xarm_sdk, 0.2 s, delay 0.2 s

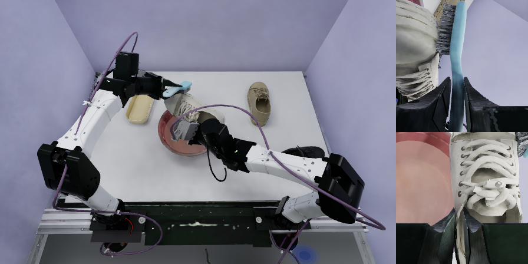R 305 12 185, 74 55 -38, 63 -39 68, 7. L 399 83 283, 50 -68 -53, 57 -20 80, 16. Camera -111 12 849, 50 0 -86, 0 -100 0
right.set_servo_cartesian([305.5, 12.0, 184.8, 119.3, -39.2, 106.9])
right.set_gripper_position(65)
left.set_servo_cartesian([398.9, 82.8, 283.0, 123.6, 17.0, 47.2])
left.set_gripper_position(161)

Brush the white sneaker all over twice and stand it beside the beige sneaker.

right.set_servo_cartesian([311.2, 11.2, 196.6, 114.6, -34.2, 111.1])
right.set_gripper_position(0)
left.set_servo_cartesian([331.1, 18.2, 285.6, 122.5, 6.8, 28.9])
left.set_gripper_position(0)
